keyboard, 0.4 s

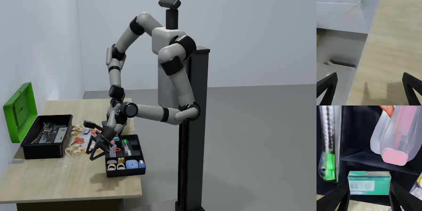R -234 796 1689, 2 100 2, -93 3 -37, 49. L -277 685 1294, -64 66 -38, -36 18 92, 89. Base. Camera 836, 0 34 94, 100 0 0

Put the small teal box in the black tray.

R> d1 f13 x42
